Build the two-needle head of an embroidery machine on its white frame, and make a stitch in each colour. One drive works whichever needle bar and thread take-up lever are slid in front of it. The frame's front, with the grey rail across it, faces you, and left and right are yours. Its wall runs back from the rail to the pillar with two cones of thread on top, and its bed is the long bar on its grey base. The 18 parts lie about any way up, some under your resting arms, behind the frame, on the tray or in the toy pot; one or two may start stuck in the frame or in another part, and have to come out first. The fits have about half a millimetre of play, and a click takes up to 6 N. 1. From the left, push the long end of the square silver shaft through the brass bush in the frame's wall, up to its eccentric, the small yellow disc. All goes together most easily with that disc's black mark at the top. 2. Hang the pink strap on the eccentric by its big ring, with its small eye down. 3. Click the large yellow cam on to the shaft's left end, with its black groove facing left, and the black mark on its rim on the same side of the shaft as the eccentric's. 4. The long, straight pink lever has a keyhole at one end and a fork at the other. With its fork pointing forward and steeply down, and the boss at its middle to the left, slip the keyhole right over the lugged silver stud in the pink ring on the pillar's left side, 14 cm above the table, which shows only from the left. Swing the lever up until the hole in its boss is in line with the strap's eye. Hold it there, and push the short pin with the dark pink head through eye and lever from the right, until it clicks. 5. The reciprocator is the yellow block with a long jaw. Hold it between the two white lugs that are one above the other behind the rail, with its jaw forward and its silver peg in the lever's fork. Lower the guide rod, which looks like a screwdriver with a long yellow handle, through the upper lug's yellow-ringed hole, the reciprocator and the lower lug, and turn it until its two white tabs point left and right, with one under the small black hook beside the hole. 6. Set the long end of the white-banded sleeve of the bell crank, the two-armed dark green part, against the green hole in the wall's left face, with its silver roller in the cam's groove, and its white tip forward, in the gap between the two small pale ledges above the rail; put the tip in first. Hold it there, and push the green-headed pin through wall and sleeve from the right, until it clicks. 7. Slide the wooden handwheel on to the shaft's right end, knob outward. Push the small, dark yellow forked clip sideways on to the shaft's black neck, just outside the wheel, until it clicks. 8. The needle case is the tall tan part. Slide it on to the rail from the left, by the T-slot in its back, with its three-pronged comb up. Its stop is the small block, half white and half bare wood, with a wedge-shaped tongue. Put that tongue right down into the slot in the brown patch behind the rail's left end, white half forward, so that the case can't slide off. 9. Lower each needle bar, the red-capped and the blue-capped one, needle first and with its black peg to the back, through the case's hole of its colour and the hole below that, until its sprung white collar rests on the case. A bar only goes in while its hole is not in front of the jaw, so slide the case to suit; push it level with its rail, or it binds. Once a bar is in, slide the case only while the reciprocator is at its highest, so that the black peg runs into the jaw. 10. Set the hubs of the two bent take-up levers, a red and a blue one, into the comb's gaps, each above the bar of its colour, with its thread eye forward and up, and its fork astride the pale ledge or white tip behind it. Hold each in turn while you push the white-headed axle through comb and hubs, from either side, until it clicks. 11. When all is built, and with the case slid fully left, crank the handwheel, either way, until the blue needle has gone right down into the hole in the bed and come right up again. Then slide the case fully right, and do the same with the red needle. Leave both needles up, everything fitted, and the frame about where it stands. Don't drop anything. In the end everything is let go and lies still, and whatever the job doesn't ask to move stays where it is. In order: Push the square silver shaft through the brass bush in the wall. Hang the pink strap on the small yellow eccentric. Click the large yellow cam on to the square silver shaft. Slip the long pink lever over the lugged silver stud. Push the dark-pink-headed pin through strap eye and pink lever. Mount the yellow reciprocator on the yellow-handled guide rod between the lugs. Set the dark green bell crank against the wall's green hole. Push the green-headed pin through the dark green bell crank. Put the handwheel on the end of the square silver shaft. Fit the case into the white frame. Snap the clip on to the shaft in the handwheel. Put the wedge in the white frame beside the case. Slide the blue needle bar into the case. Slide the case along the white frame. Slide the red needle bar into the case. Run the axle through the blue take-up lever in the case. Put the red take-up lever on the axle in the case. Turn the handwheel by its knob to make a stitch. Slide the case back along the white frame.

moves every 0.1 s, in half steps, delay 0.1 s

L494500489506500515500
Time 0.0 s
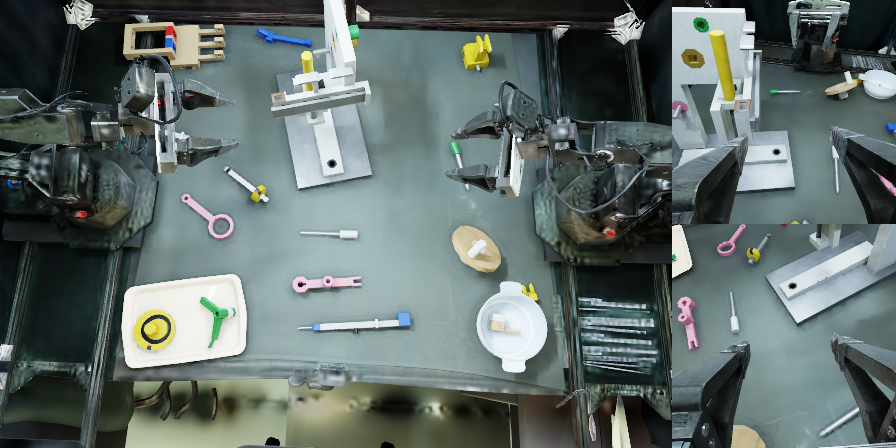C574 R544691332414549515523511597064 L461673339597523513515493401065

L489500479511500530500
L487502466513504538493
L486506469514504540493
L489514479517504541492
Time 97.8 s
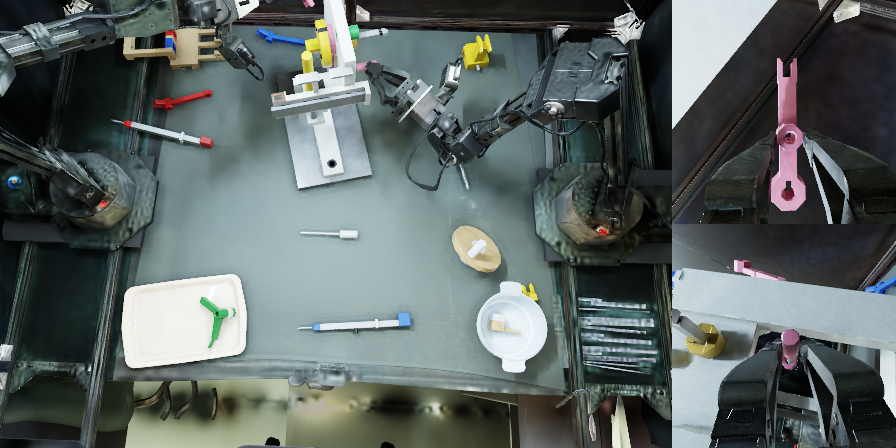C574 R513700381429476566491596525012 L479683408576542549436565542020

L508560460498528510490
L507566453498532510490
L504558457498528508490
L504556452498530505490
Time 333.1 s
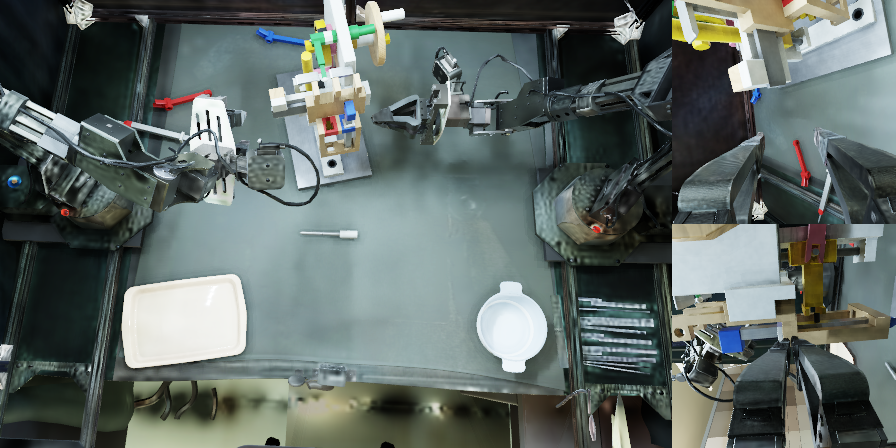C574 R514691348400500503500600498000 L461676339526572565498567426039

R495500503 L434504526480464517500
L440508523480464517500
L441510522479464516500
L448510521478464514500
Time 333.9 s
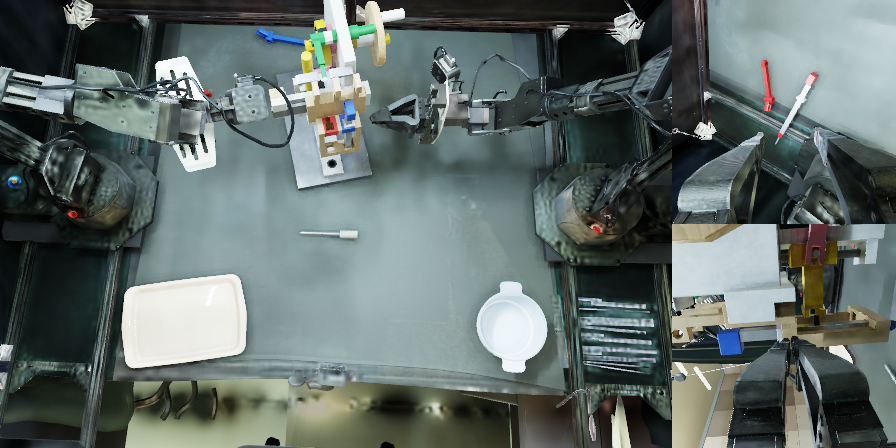C574 R513691349400500503500600499000 L442678347488588547523548416039

L470520516481460510500
L473522514481462510500
L476524515481462510500
L481524515481462510504
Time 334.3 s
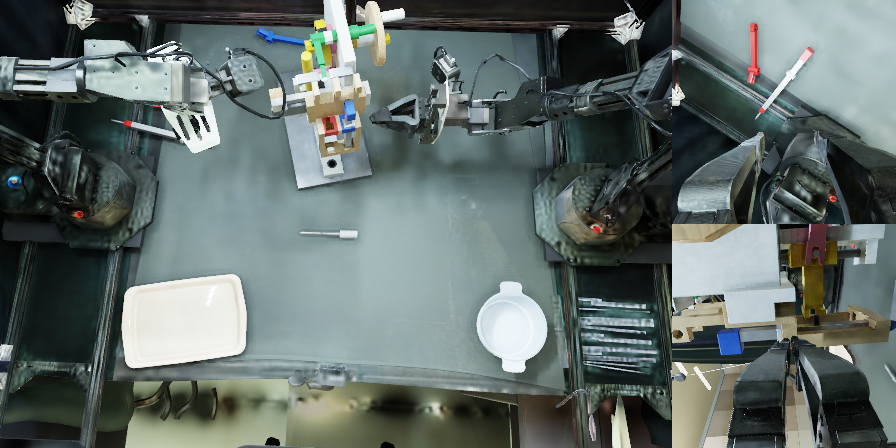C574 R513691349400500503500600499000 L437681349475591532541540418039

L482528517481460510500
L485530519480460509500
L490532519480460509500
L492536520479460507500
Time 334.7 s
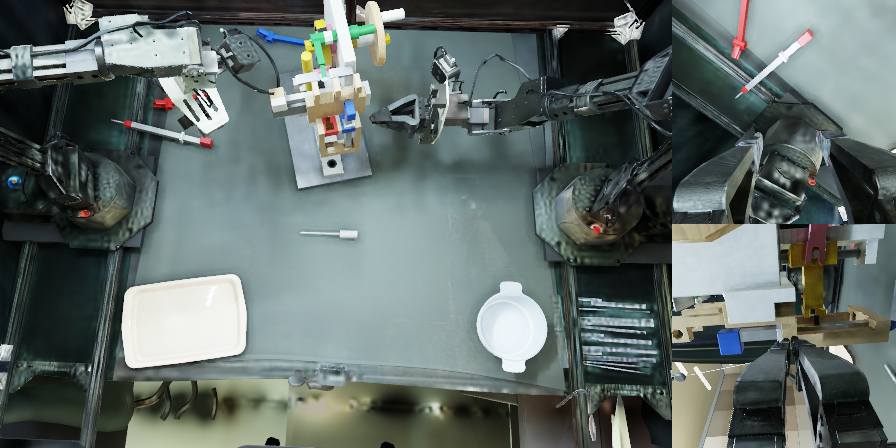C574 R513691349400500503500600499000 L435685353465593514558533425042

L495538521480460506500
L496542522480460504500
L498546522480460504500
L498552522478458505500
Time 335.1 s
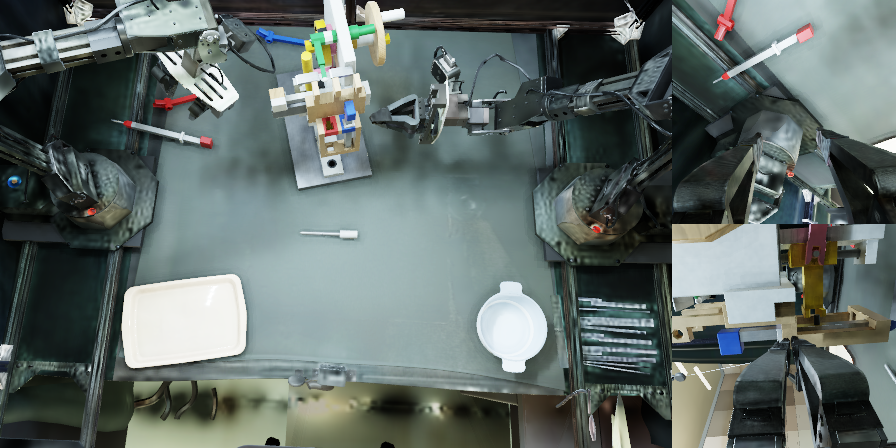C574 R513691349400500503500600499000 L434692357462592495574526438042

L498558522477460503500
L501564522476460501500
L498570522476460501500
L499576519476462501500
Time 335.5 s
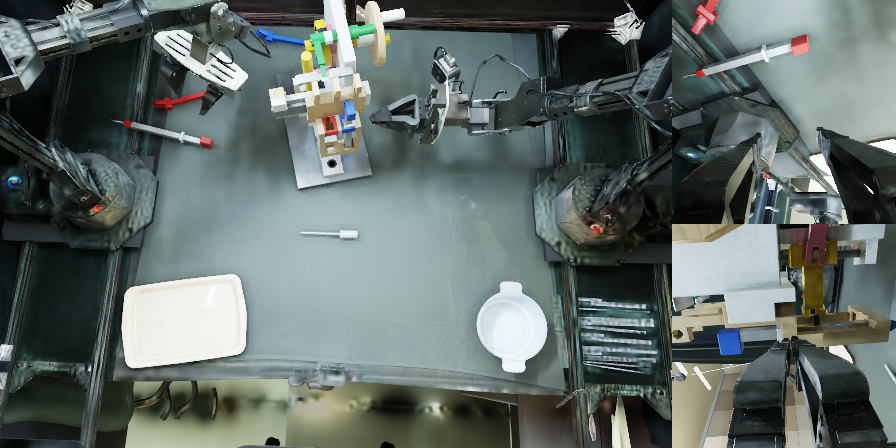C574 R513691349400500503500600499000 L435701362466591475587519454042

L498576513479466502500
L498562505482474500500
L498552501485480501500
L496544497487484500500
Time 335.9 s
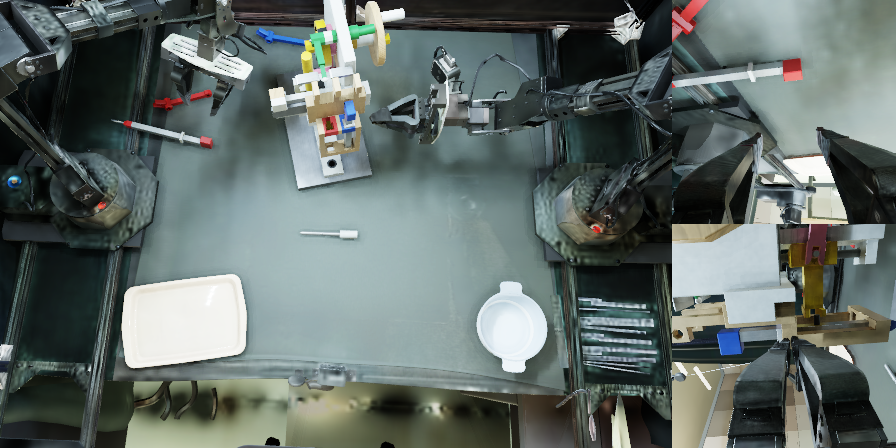C574 R513691349400500503500600499000 L436712365472588462593515467042

L495540496489486501500
L495534496491488500500
L494528494491490500500
L493524495491490500500
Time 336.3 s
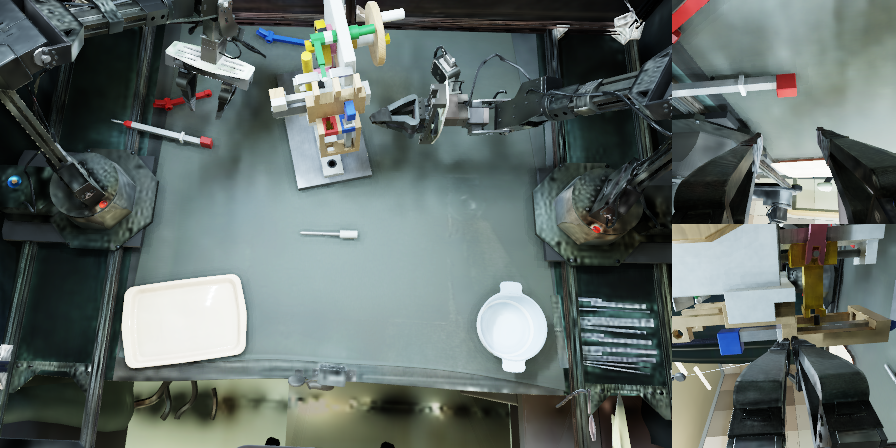C574 R513691349400500503500600499000 L436717366475587457595514472042

L493524495491492500500
L492522493492492502500
L493522495492494502500
L494516492492494502500
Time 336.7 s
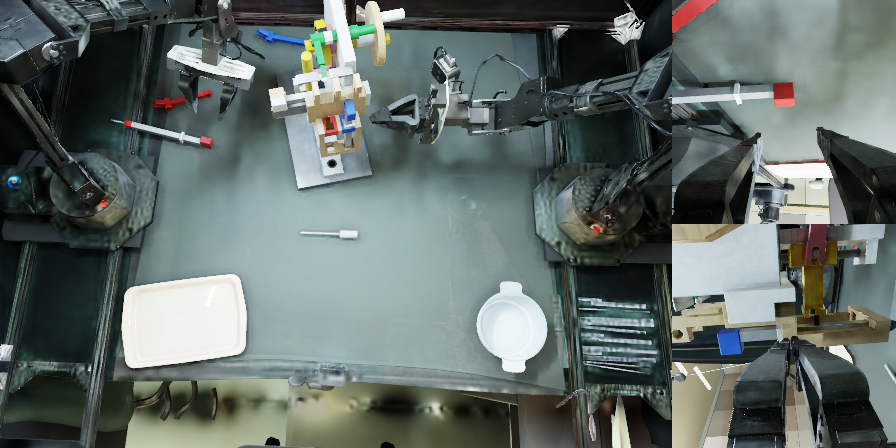C574 R513691349400500503500600499000 L437720366477586455596513476042

L492510493494496501500
L493506490494498501500
L491506491
L493504490
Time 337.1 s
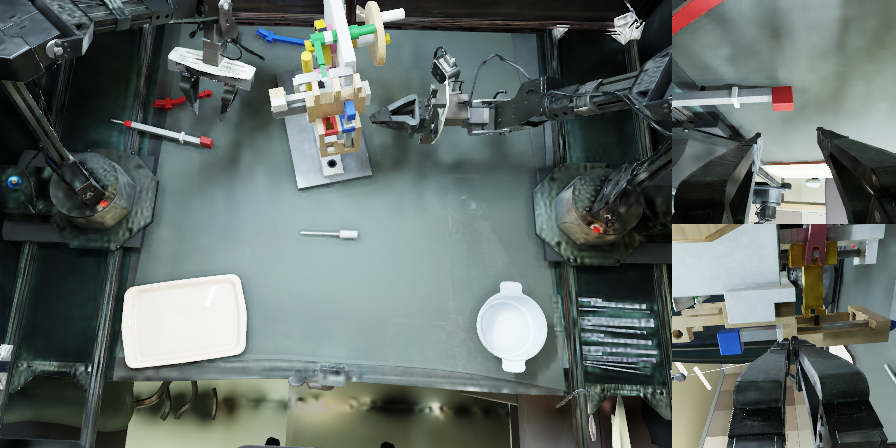C574 R513691349400500503500600499000 L437721366478586453597512477042

L492506493
L493504495
L495500496
hold
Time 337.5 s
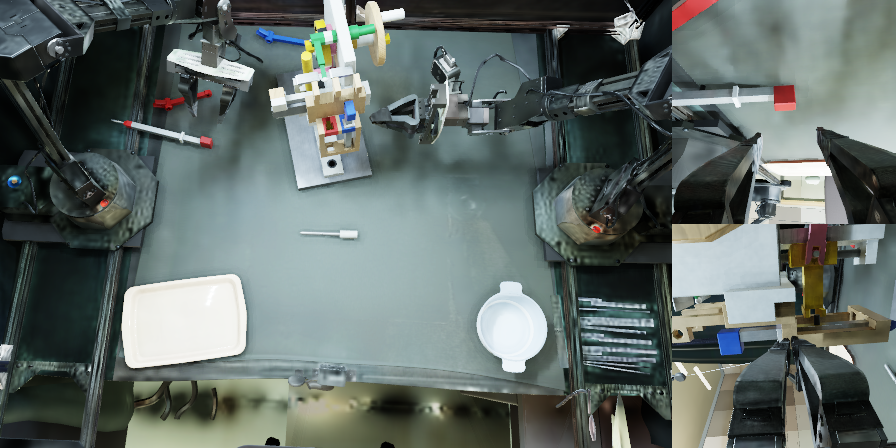C574 R513691349400500503500600499000 L436722365478585452597512478042

hold
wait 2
R488498499 L495518491
R478500496 L491536480
R472500494 L491544475
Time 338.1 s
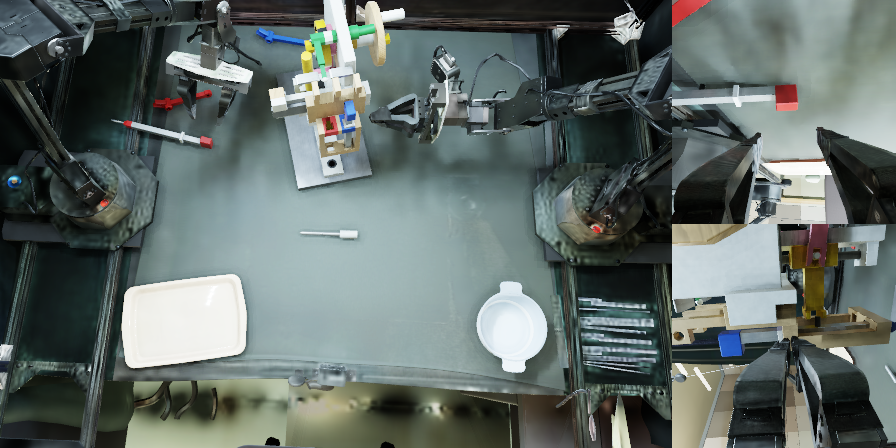C574 R512690349400499504499600499000 L435725364478584451597513478042

R474502489 L492544472498502501500
R478502493 L494536476
R480504492 L496530480
R481504494 L497524481
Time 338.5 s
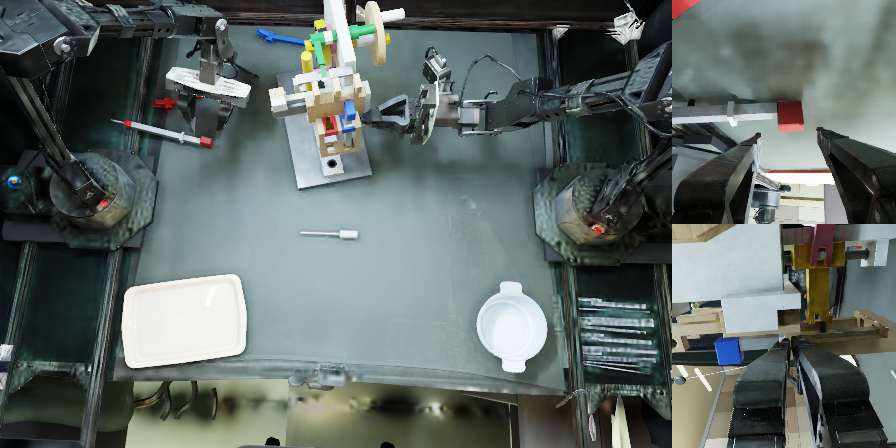C574 R508690349400499504499600499000 L433731361478584450597513478042

R480504492 L498524483
R479502491 L497516486500504500460
R479502491 L500508491500504500460
R480502488 L502504495500502500473
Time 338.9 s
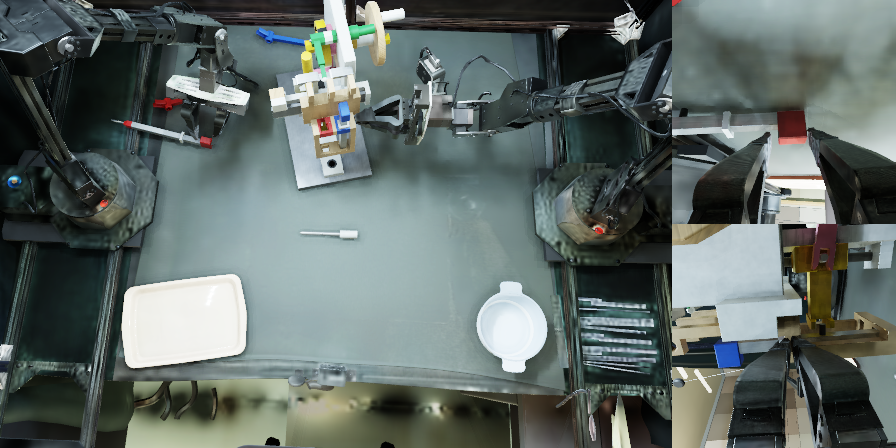C574 R506690349400499504499600499000 L432733359478584450597513478022

R478502489 L502504495501502502480
R479502491 L502502495501502502480
R481502490 L502502495500502500480
R480502488 L502502495
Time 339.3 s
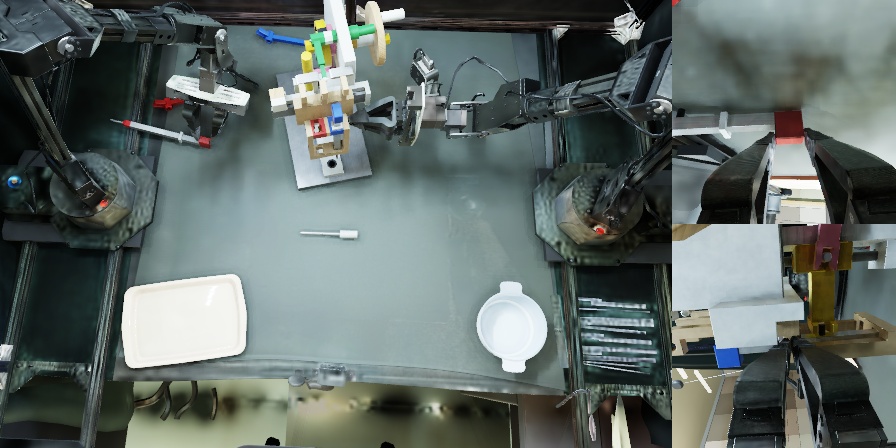C574 R503690348400500504499600499000 L432733359478584450597513478022

R479502491 L502502495
R484502491 L502502495
R491502491 L502502495
R493502490 L501502493
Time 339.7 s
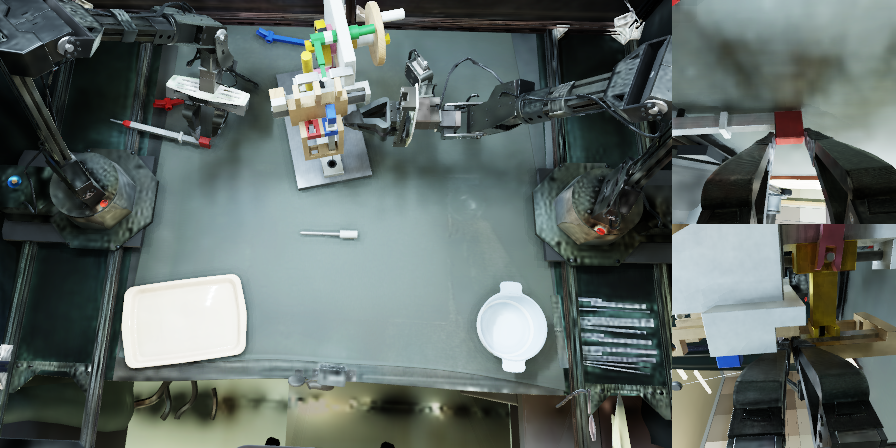C574 R501690348400500504500600499000 L432733359478584450597513478022

R494500492 L502502495
R495500491 L502502495
R495500491 L502502495
R496502493 L503502496
R497502495 L502502495
R497502495 L502502495
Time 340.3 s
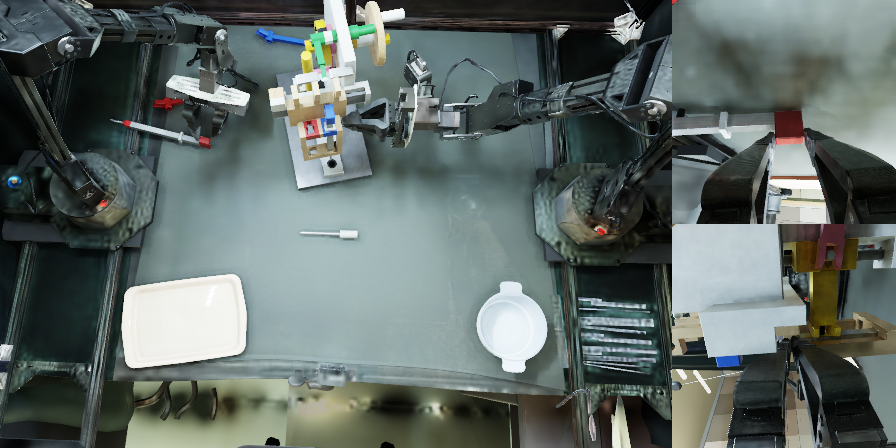C574 R501691347400500504500600499000 L432733359478584450597513478022

R497500495 L502502495
R498498496 L502502495
R500500496 L502502495
R498498496 L502502495
R498498496 L502502495
R500500496 L502502495
R500500496 L503502496
R498498496 L502502495
L503502496
R516500492 L502488495
R532500488 L502472495
R541500483 L503462496
R544496493 L504460503
R540496499 L505466504
R530496505 L507476505
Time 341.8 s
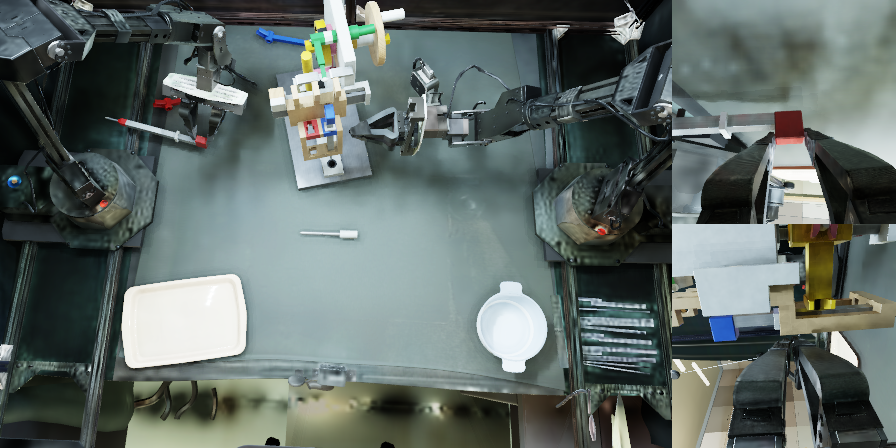C574 R505691342400500501500600500000 L432728357477583450596513477022

R527498508 L508484507
R527498508 L508490507
R527500508497506499500 L508492507
R528498506 L508492507
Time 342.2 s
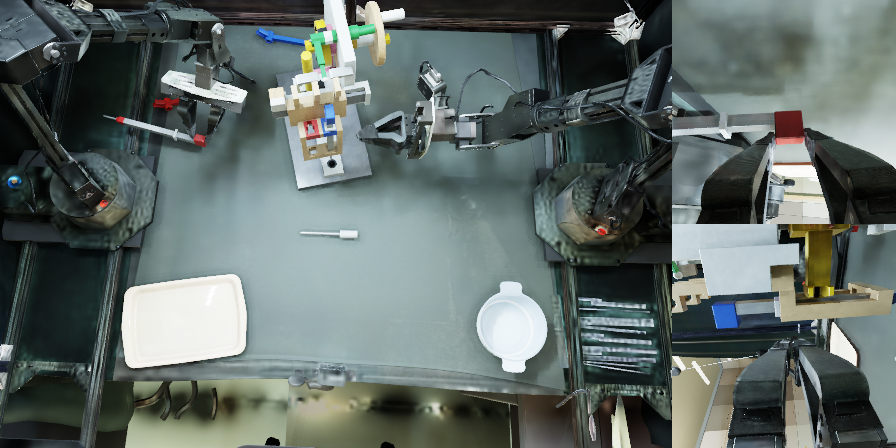C574 R508691341400500501500600500000 L432727357476583449596513477022

R528500506 L508492507
R525502509498506501500 L506494506
R520502512498506501500 L505496504
R516500514498506501500
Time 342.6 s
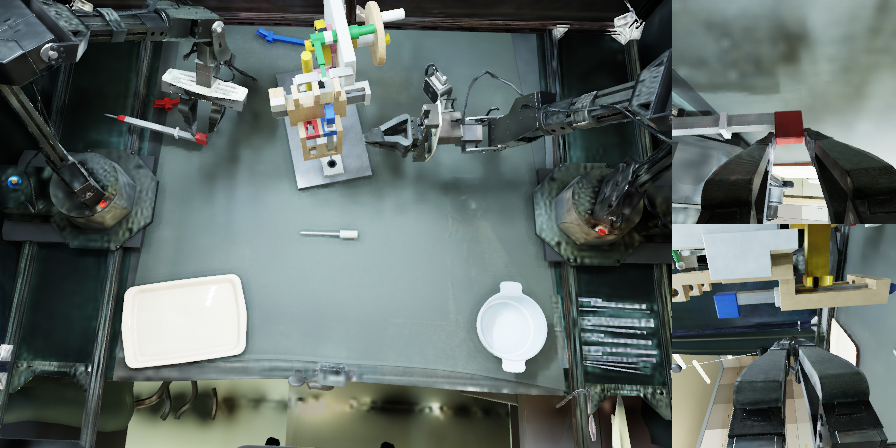C574 R510691339400499500499600500000 L432727358477584451596513477022

R515502515499506498500
R513502516499506498500
R513502516499506498500
R513502516497506499500
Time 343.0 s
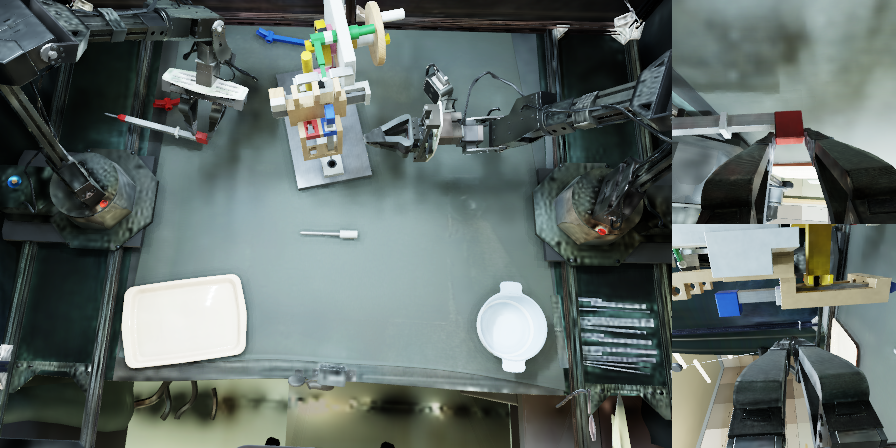C574 R510690339400499500499600500000 L433726358477584451597513477022

R511502517497506499500
R507502514
R505500509
R503500505
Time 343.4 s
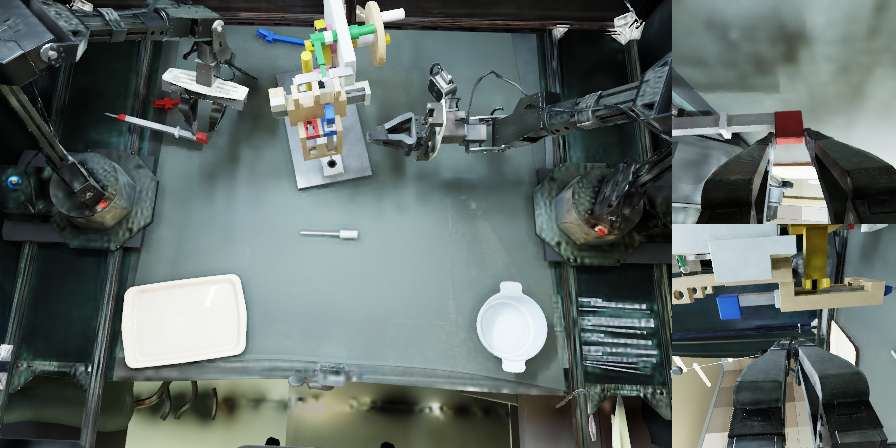C574 R511691341400500502500600499000 L433726358477584451597513477022

hold
hold
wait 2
R492498484505492488514 L520486517511500490490
R482496466509484475507 L542472532520498478490
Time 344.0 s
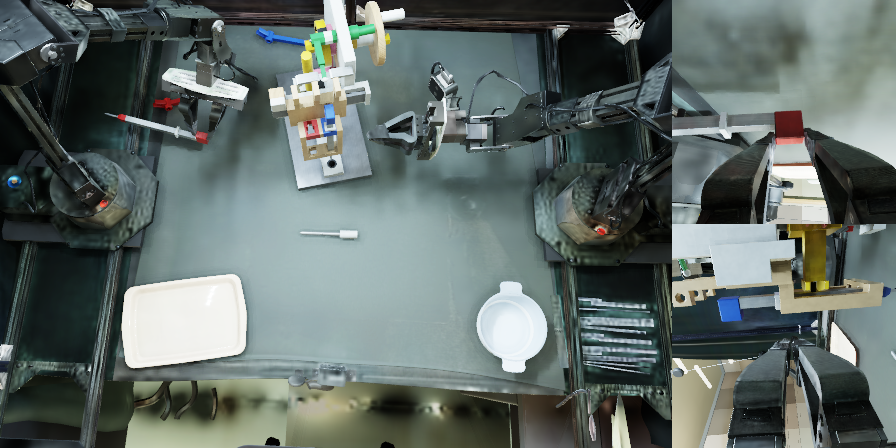C574 R512691340400502502502600499003 L433726359479585452597512477022

R477488460520482469506 L558462542527496470490
R475482457527482470500 L564460541527496465490
R481484469522486482500 L546472528517498477490
R481482474524490485500 L547472525515498476490
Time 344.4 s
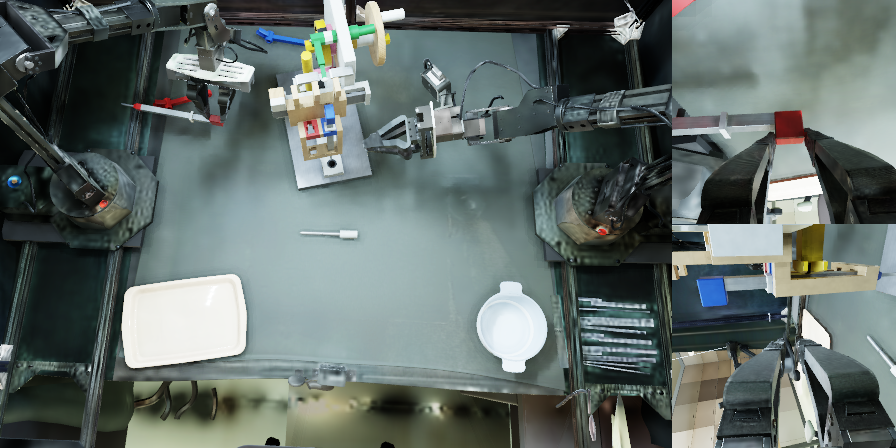C574 R509690335402521494520597510008 L442719366495594465598498480022

R481480476530490484500 L556468529518496470490
R482480478524492490500 L546472523515498476490
R482476478527492490508 L551466523515498474490
R481476481531492490508 L559462525516496471490
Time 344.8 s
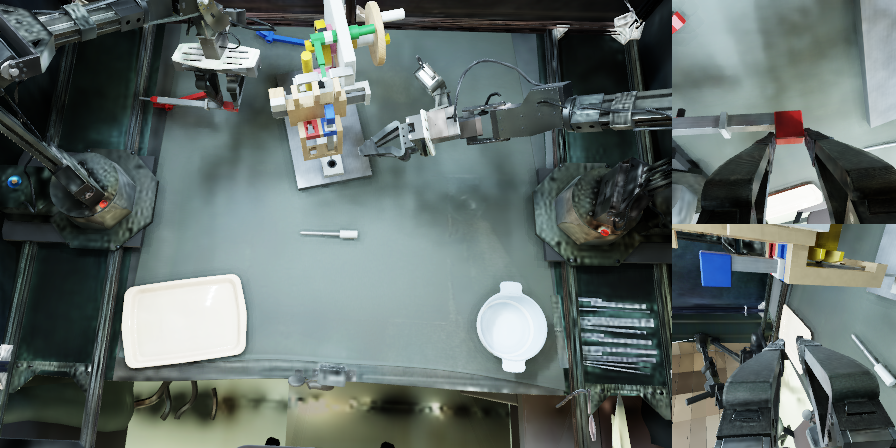C574 R508689333405530495528593525012 L450714369508596473598487483022

R482476483528492492505 L552466522514498475490
R482474483528494492505 L553462524513496473490
R480470483532494492505 L557454526515494469490
R482472483528494494500 L552456525515494472490
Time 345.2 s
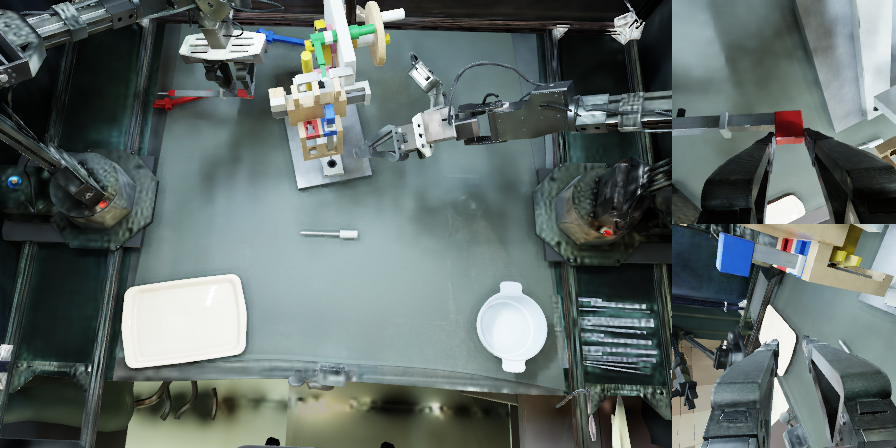C574 R506687331407537498533586539019 L457709373522595480595474484022

R482472483529496496505 L550452526515494472490
R481472485533496494500 L553446527514494470490
R484474486528496494500 L547448525514494475490
R484472486529496496500 L548442527515494472490
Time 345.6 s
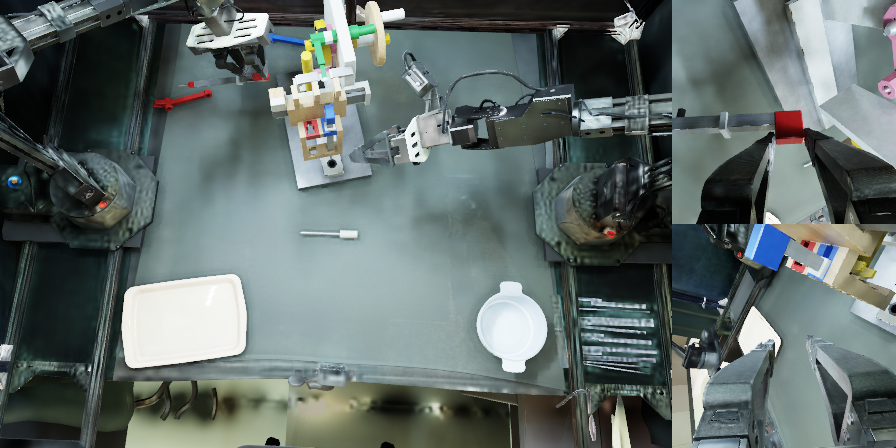C574 R505685329409542503537576554024 L465701377538592489591461486022

R482470487532496497500 L548436527515492469490
R482472487530498498500 L545438526515494472490
R483474489530498498508 L543434525515494472490
R483476489534500496508 L543428525515492472490
